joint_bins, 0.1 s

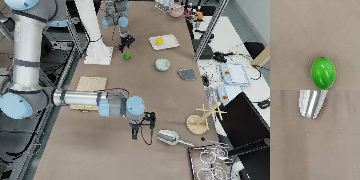R joints 91 -101 100 -89 135 2, 416 -835 199, 1 -1 -100, -5 -100 1, 88. L joints -15 -138 -98 -80 -99 -41, 275 -14 86, 1 1 -100, -63 -78 -1, 87. Camera 424 -1105 1016, -3 56 -83, 100 5 0

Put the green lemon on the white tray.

128 128 128 128 128 128 255 128 127 131 125 128 128 255
